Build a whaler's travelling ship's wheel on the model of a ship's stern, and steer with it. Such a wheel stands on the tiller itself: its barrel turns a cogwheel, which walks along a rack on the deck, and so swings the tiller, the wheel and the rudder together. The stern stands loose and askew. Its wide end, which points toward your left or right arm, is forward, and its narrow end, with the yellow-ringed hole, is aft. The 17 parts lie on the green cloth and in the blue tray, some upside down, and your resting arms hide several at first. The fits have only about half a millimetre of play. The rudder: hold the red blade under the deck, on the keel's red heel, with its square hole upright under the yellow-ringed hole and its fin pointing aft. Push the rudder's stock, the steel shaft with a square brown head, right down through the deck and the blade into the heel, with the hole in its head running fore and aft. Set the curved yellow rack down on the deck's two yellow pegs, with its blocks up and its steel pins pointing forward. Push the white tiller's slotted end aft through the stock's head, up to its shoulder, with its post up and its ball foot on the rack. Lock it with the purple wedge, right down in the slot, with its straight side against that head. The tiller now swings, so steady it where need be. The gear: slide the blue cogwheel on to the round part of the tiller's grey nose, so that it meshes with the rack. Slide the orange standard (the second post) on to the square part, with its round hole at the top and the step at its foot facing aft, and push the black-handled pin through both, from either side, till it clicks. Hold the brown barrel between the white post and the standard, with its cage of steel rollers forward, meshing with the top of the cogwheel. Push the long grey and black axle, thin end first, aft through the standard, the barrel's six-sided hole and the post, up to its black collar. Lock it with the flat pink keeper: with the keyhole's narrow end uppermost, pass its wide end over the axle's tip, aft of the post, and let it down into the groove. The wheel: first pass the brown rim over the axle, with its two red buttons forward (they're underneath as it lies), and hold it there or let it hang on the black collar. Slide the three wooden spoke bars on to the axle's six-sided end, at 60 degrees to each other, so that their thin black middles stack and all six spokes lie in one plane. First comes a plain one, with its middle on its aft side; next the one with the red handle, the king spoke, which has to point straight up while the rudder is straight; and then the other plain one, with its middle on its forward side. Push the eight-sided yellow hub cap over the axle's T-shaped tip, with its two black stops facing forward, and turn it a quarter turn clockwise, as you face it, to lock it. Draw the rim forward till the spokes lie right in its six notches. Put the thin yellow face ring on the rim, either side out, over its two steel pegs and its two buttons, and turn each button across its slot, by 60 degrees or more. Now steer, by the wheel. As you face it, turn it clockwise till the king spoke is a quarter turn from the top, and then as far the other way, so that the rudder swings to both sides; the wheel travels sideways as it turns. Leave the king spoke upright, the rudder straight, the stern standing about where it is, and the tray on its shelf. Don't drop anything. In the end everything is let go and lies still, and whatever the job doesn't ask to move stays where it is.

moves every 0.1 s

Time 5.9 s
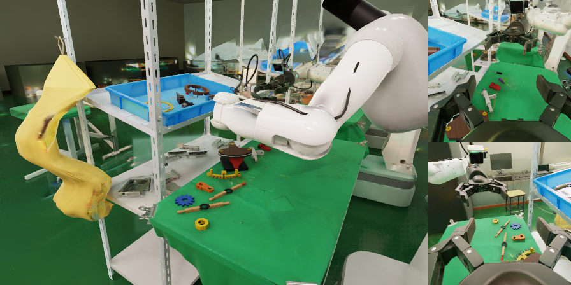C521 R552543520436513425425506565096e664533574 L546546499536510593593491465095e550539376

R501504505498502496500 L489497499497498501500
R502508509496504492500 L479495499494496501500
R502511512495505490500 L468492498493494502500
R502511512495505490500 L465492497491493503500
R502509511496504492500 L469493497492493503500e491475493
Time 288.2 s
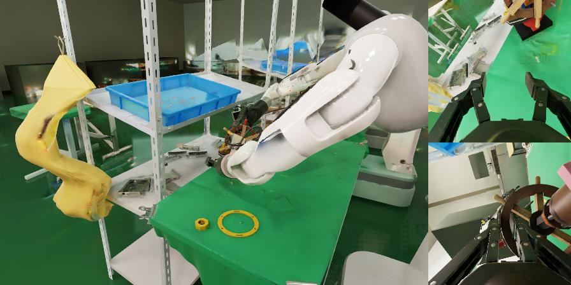C521 R523578501444520419529596503016e622531570 L503606463484548586592540495064e556520359

L487508477489492487500
L488507476489491487500
L489507476490491488500
L490507476490491489500
L491507477490490489500
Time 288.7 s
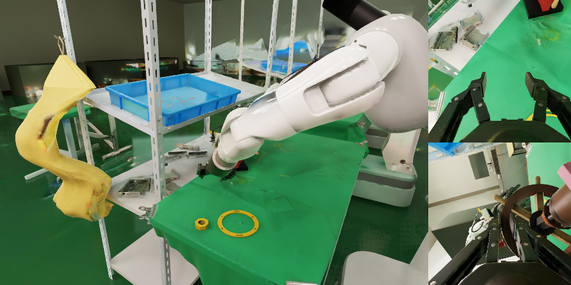C521 R523578501444520419529596503016e622531570 L498609452484566573599515508064e555511358

L491506477490490489500
L492507477489490490500
L494507477489489491500
L495507478490489491500
L495507477490488491500
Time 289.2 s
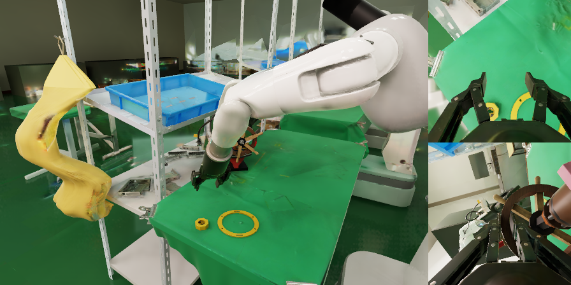C521 R523578501444520419529596503016e622531570 L494613440484581557595498530064e553508359

L496507479489488491500
L497507481489489491500
L497507481489488492500
L498506481489487492500
L499506482489488493500
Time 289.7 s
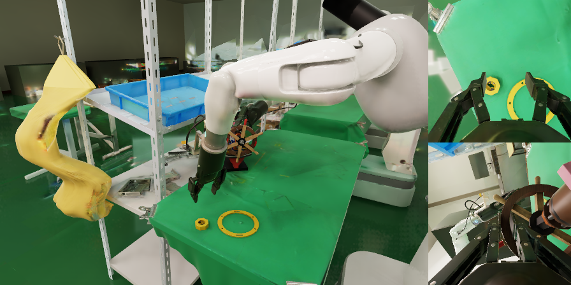C521 R523578501444520419529596503016e622531570 L492616430487592536583491555064e547508364

L499505484489487493500
L500506483489487493500
L499505485489487494500
L500504485488486494500
L501503489489488495500
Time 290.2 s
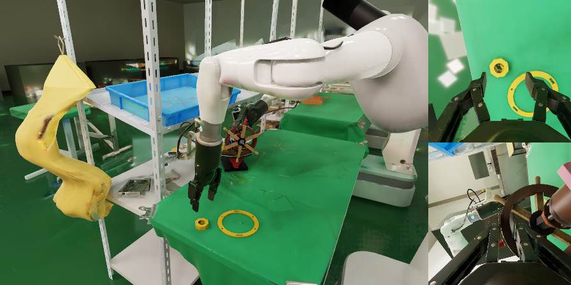C521 R523578501444520419529596503016e622531570 L492618422491598515564494576064e539508374

L501503491490489496500e482502526
L500505494493494498500
L500507498497498499500
L501509498
L500509499
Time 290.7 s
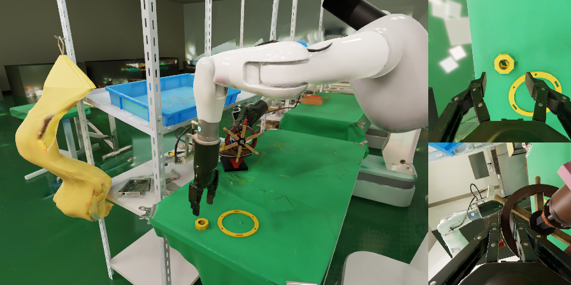C521 R523578501444520419529596503016e622531570 L492621420493600507557499582064e535509380

L500508499499499499500
L500506499
L501503499
hold
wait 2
L500511500499501500495
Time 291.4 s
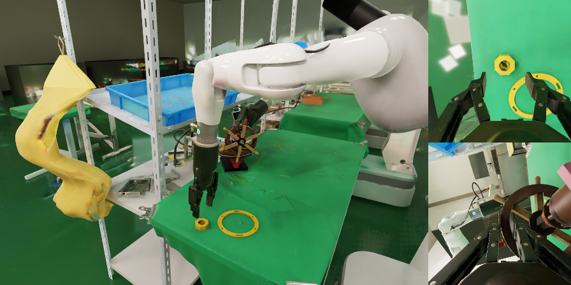C521 R523578501444520419529596503016e622531570 L492623420493600506556499583064e534510381

L499519500499501500495
L500515500
L499512500
L499513501
L500514501499501500500
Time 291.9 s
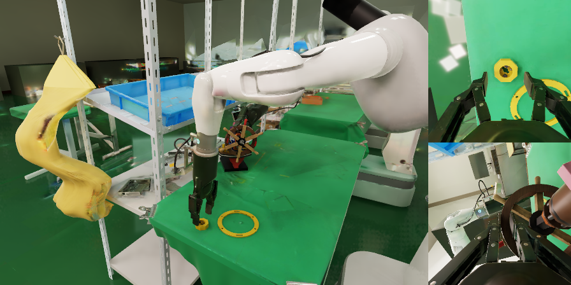C521 R523578501444520419529596503016e622531570 L491630420493600505557499582060e534513383

L499509501
L499507501
L499507500
L500508500
L500508500
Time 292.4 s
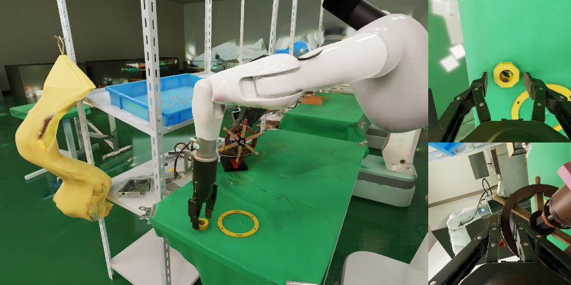C521 R523578501444520419529596503016e622531570 L491634420493600505557500582060e533515384

L500508500
L500506500
L500503501
hold
L500501500500500500468
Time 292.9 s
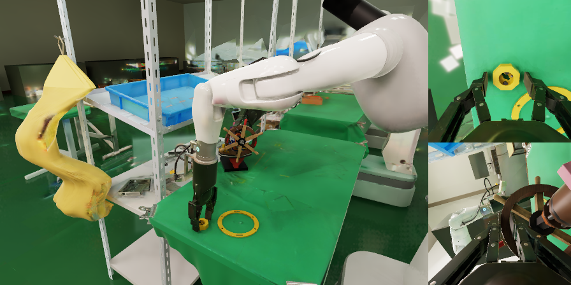C521 R523578501444520419529596503016e622531570 L491636420493600505557500582056e533516385

L500501499500500500468
L500500499500500500478
L500500500500500500488
L500500500500500500488
L500500500500500500488
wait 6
L500488500
L500477500
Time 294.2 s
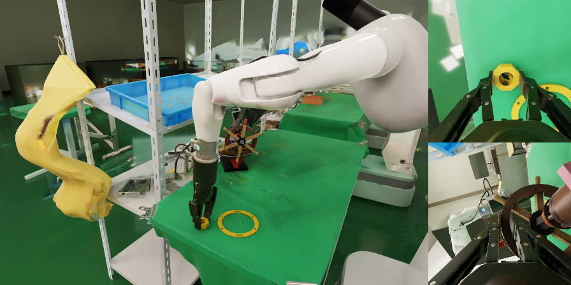C521 R523578501444520419529596503016e622531570 L491633420494600504558500582042e534515384

L500475504504502501490
L501481508508504501490
L503486513513505502490
L504488520516507502490
L507489521517507502490
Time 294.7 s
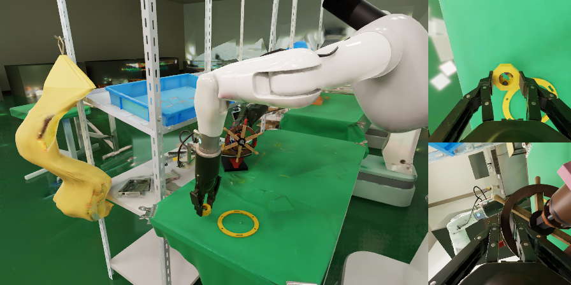C521 R523578501444520419529596503016e622531570 L493626426493597522566488574042e539512374

L507488524518507503490
L508487524518507504490
L509487525517506504490
L509486526517506504490
L510486528518506504490
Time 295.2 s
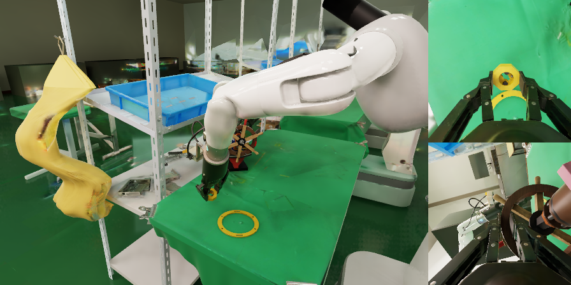C521 R523578501444520419529596503016e622531570 L499619442493583555579471554042e549513363

L511486528518505504490
L512486528517505504490
L513485528517505505490
L514485529518505506490
L516486528518504506490
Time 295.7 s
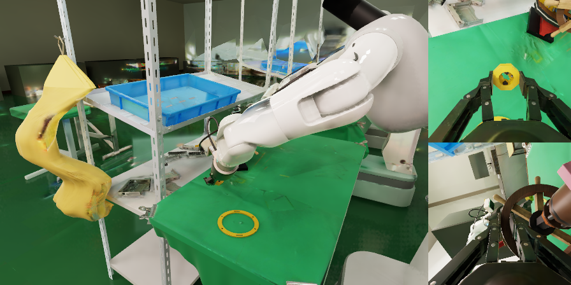C521 R523578501444520419529596503016e622531570 L505612456493562578588467534042e554518360

L518486529518503506490
L520485529518503506490
L520484529518502507490
L513490519511501503490
L514491518510500503490
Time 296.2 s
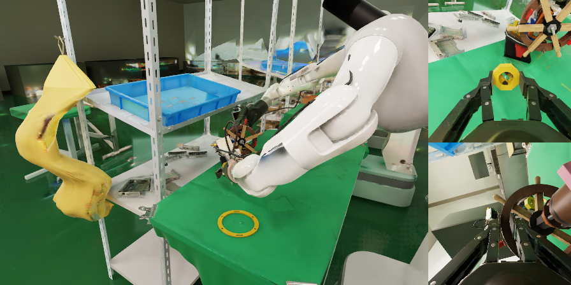C521 R523578501444520419529596503016e622531570 L514605468491538592593470521042e558529361

L515485522514501508490
L517490518511501504490
L515489518511500505490
L516484523514500509490
L517489520511500505490
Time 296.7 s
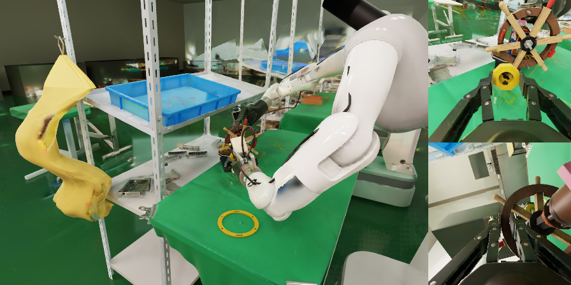C521 R523578501444520419529596503016e622531570 L521600477489519598597479515042e563540364

L515488519511499505490
L515485520512499507490
L517488520510500505490
L511489516508499505490
L508491514508498505490e513522516
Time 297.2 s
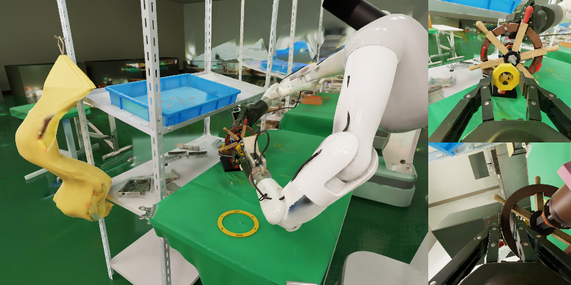C521 R523578501444520419529596503016e622531570 L528594487486500599598487514042e570553371

L509492513507499504490e512521517
L507493510506499504490
L504495509503499502490
L502497509502500501490
L499498507
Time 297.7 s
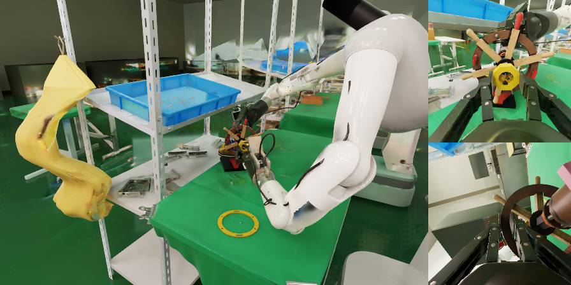C521 R523578501444520419529596503016e622531570 L531593491485493599598490514042e573559376

L500498508
L501498509
L501498508501500501490
L501499504
L500498502
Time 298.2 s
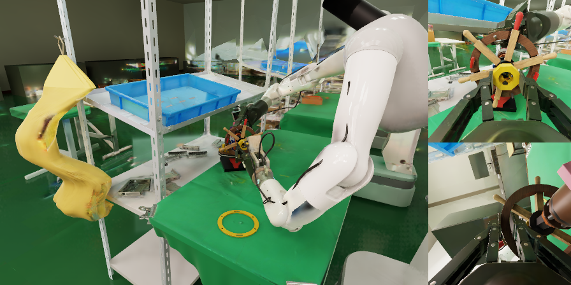C521 R523578501444520419529596503016e622531570 L531592494485492599599491514042e573560378

hold
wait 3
L500499501499501500490
L500499501498502500490
L499499500497503499490
L499499501496503499490
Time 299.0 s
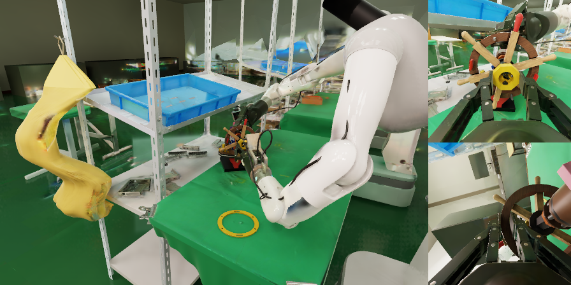C521 R523578501444520419529596503016e622531570 L530591495488494599599490512042e571558376

L499500501497502500490
L500501502
L500501503
L500500504
L500500503
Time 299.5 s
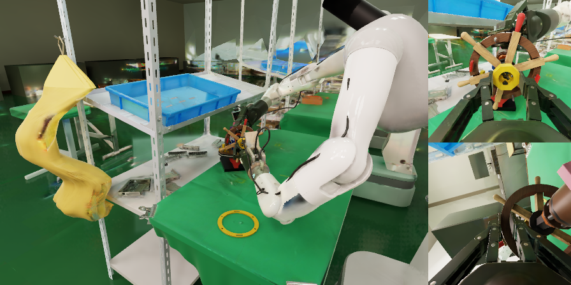C521 R523578501444520419529596503016e622531570 L530592496489496599599491511042e570556375

L501500502
hold
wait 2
L501501502
L501501502
L501501502
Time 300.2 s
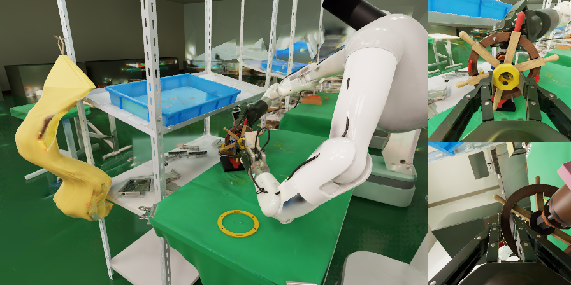C521 R523578501444520419529596503016e622531570 L530592496489496599599491511042e570556375

L501501502500501500490
L502501502
L502501502
L501501502
L500500502
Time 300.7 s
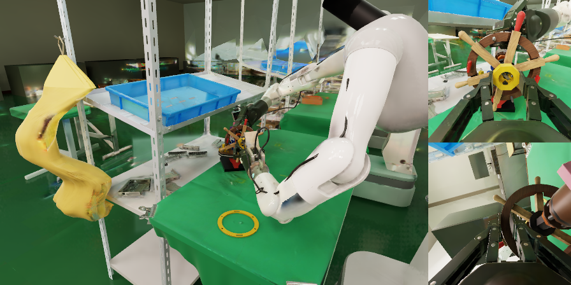C521 R523578501444520419529596503016e622531570 L530592497490496599599491510042e570557376

hold
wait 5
L500500501
L500500501501499500490
L500500501
L500500501
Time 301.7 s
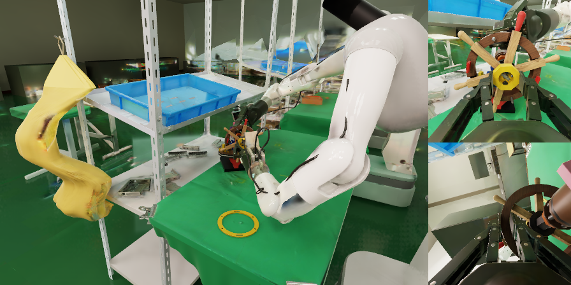C521 R523578501444520419529596503016e622531570 L530592498489496599599490510042e570557377

L499500502501498500490
L499500502
L500500502
L500500502501499500490
L500500502502498500490
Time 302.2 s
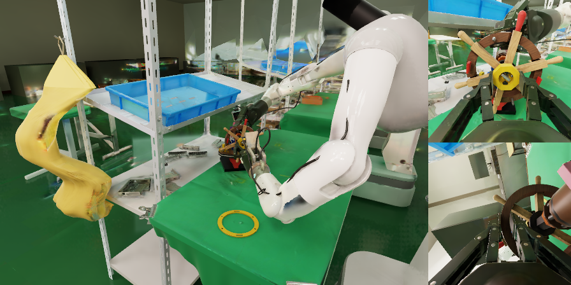C521 R523578501444520419529596503016e622531570 L530592498487494599599490512042e571558377

hold
L500499502501498500490
L500499502
hold
hold
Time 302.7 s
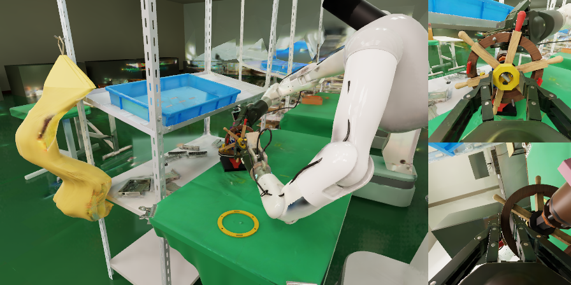C521 R523578501444520419529596503016e622531570 L530592499485494599599490514042e573559377

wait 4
L501500500500500502490
hold
L501500500500500503490
L501500500499501504490
L500500500499501504490
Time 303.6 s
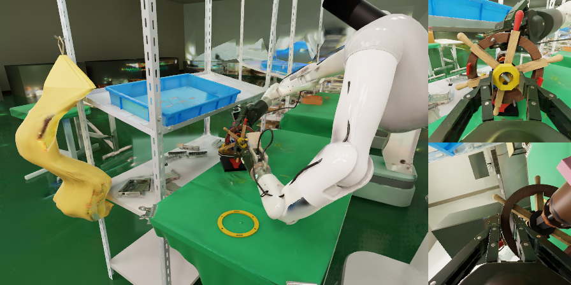C521 R523578501444520419529596503016e622531570 L530592499485493599599494514042e573560378

L500499500499500504490
L501500500499500506490
L501500500499500508490
L500500500498500511490
L500500500498500514490
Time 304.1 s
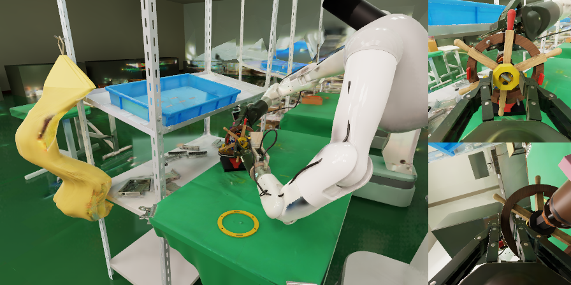C521 R523578501444520419529596503016e622531570 L530592499486493599599509514042e573560378

L501500500497500517490
L501500500497500518490
L501500499497501519490
L501500500497501519490
L500500500497500518490
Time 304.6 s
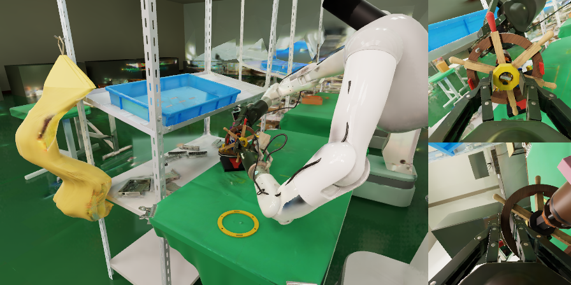C521 R523578501444520419529596503016e622531570 L530592499489494599590541513042e572560379

L500500500497500518490
L501500500497500519490
L501500500497500519490
L500500500498500518490
L501500500498500518490
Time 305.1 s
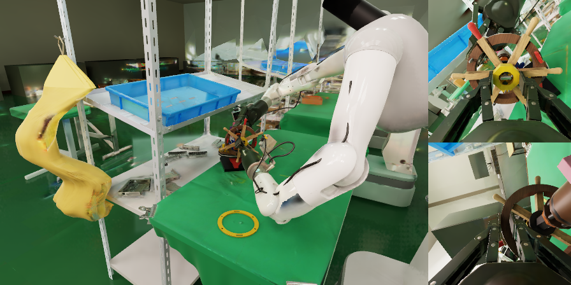C521 R523578501444520419529596503016e622531570 L530592499490495599571569511042e572560380

L501500500497500519490
L501500500497500519490
L501500500497501518490
L501500500497501518490
L501500500497500519490
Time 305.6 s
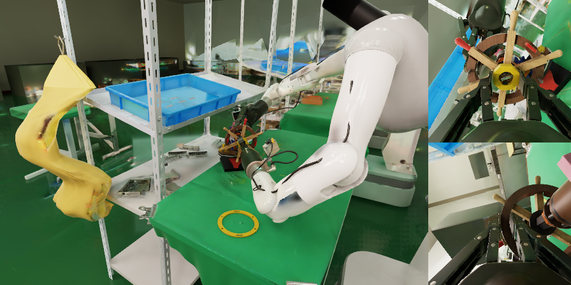C521 R523578501444520419529596503016e622531570 L529591499491497600544589507042e572560379

L501500500497500519490
L501501499497500518490
L501501499497500518490
L501500500497500516490
L501500500497501514490
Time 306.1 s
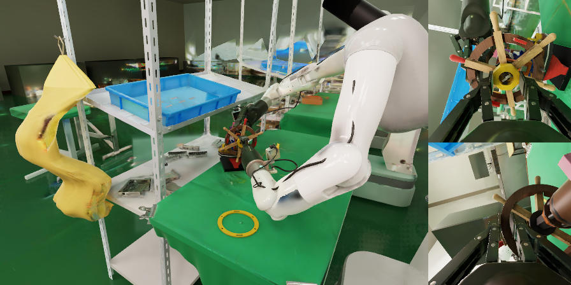C521 R523578501444520419529596503016e622531570 L529591499491499600515599503042e573560378

L501501499498501511490
L501501499499500509490
L501500500500500505490
hold
hold
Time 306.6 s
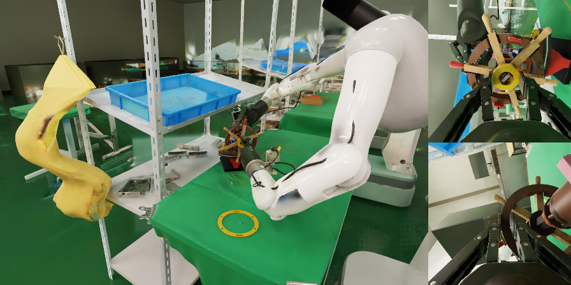C521 R523578501444520419529596503016e622531570 L529591499492499600505600501042e573560379

hold
hold
L501500500500500500514
L501500500500500500514
L500500499500500500511
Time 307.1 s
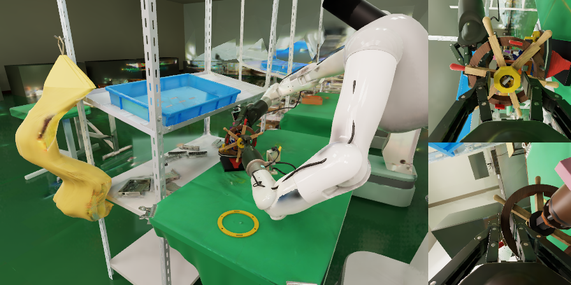C521 R523578501444520420529596503016e622531570 L530591499493499600505600502052e573560379

L498501498
L497501499
L498500499
hold
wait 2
L500501488
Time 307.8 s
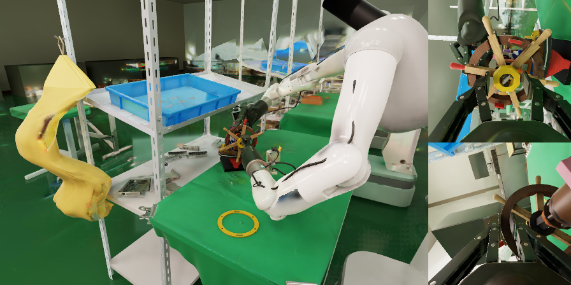C521 R523578501444520419529596503016e622531570 L530591498492499600505600502054e573560378

L501501477
L501501470499500498500
L501500470499500497500
L497503476497499491500
L494506483495498486500
